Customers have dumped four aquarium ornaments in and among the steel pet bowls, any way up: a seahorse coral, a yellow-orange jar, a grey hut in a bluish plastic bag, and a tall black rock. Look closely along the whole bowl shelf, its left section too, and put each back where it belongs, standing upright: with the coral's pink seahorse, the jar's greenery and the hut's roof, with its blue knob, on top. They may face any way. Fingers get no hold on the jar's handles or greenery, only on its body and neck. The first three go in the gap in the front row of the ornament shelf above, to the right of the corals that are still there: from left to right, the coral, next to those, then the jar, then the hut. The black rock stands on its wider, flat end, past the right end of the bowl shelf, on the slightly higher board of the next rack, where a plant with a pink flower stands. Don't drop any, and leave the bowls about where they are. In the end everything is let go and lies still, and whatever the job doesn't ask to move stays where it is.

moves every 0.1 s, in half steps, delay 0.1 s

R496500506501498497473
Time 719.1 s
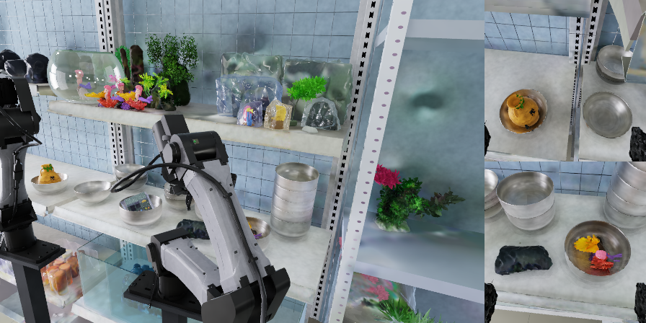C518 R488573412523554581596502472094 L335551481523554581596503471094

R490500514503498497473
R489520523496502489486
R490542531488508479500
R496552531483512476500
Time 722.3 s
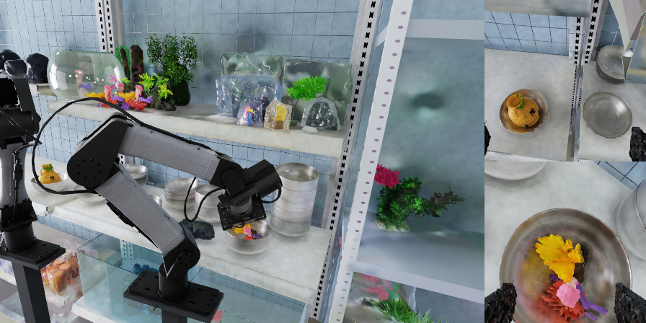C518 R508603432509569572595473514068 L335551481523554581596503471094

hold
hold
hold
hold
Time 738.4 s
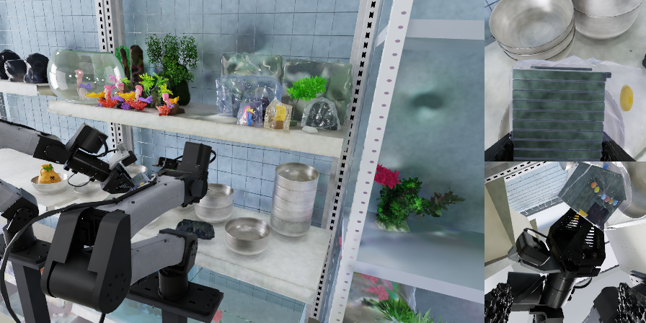C518 R444580439428519567488592462073 L421598466564561546550512414046

R495502493506486504500 L491482512511496500490
R493500492503488503500 L493482511511496500490
R494502494501490502500 L493482511511498500490
R495506493499492503500 L495484510511498500490
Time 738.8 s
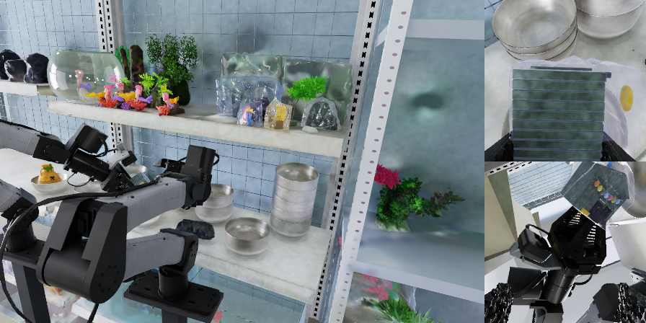C518 R444579439426516565489593465073 L421597466564560548551515415046

R495506493499492503500 L496488508506498500490
R498506494499494503500 L498492505
R499506496 L499494504
R499506496 L501494502
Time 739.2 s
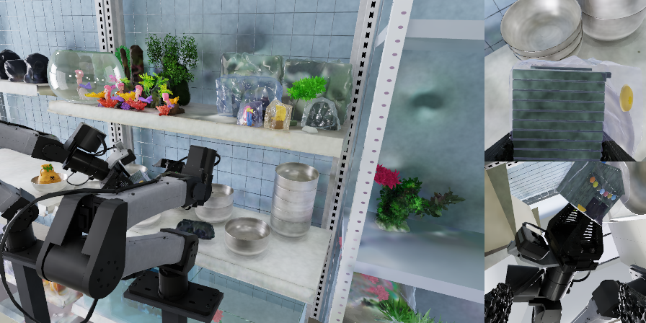C518 R444579439424515563489593465073 L420597467563559550551517416046

R499504498 L501494502
L503494501
L503494501
L503494501
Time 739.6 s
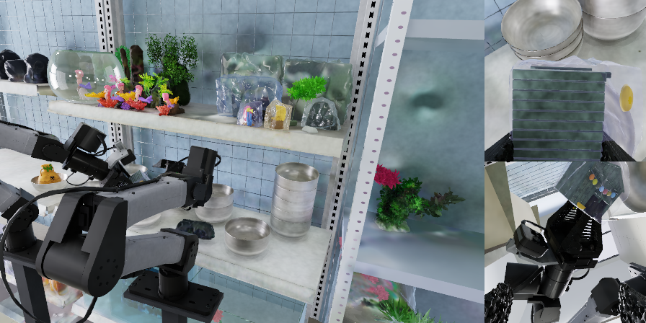C518 R444579439424515563489593465073 L420597467563560550551517416046

L503494501
L503494501
L503494501
L503494501
L503494501
L503494501
L503494501
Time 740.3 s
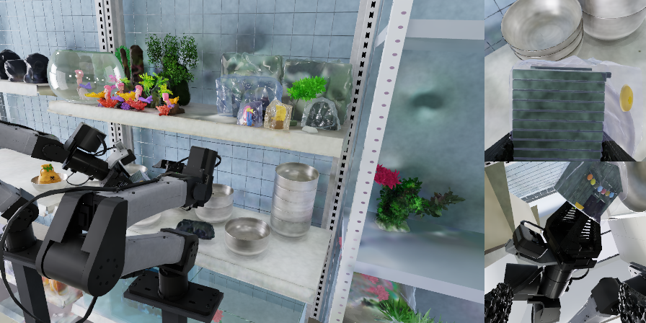C518 R444580438424515563489593464073 L420597467563560550551517416046

L503496501
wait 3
R501498502 L504494499506504498490
R503496503503504501500 L506488498509508497490
R500502500 L510474488525520493490
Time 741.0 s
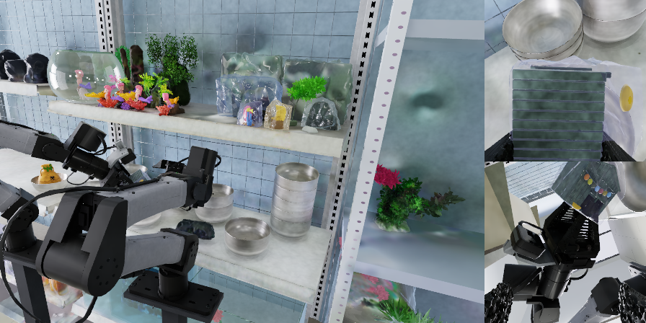C518 R444580438424515563489593464073 L420596467563559550551517416046

R498508494502502499500 L513462478538532488490
R499498498 L517460460556550490490
R501490504503500497500 L518472445566564495490
R501490504 L517484436573572501490
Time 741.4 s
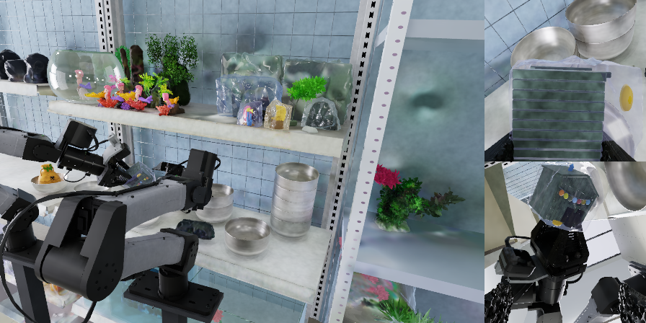C518 R443581438424515563488592463073 L421588464574544550538535414046

R501490504 L519484434580576503490
R501486504 L519482434584576502490
R501484504507500495500 L517480434586576503490
R501484504505500496500 L514484438584570502490
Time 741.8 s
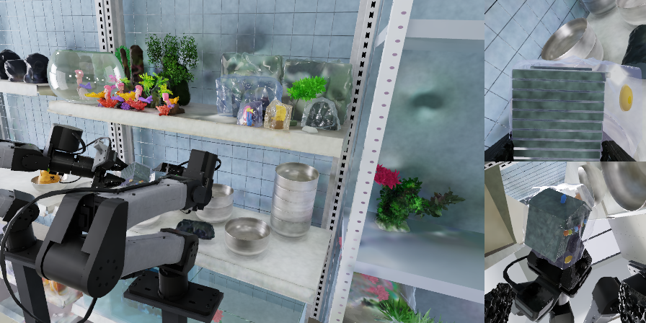C518 R444582438424516563487591461073 L423584456588530536508566425046

R501482504507500495500 L511488441581566501490
R501482502507500495500 L507496449568556499490
R501486502506500498500 L505502456556546501490
R501494502 L505506466539534501490
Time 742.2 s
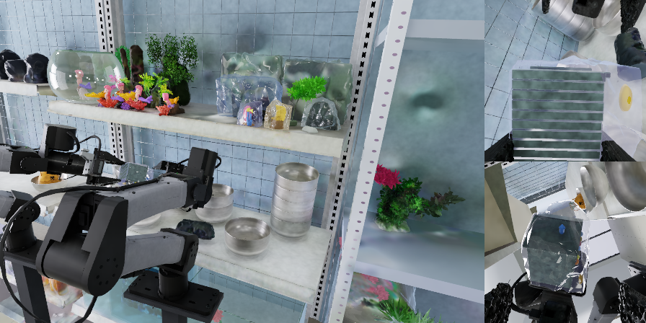C518 R444580438424516563489592463073 L424579450596521520491588454046

L504512475525524499490
L501514485515516499490
L500514487508510497490
L500516489504508499490
